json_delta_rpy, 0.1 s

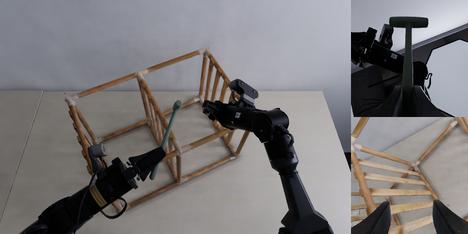R 388 -85 396, 52 50 -69, -4 -80 -60, 43. L 187 47 539, 63 -78 9, -34 -17 93, 12. Camera -33 -13 1056, 52 5 -85, 7 -100 -1

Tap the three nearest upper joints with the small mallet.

{"right": {"position": {"x": -11.3, "y": 8.1, "z": -0.9}, "rotation": {"roll": 1.7, "pitch": 2.4, "yaw": -1.9}, "grip": 0.45}, "left": {"grip": 0.00}}
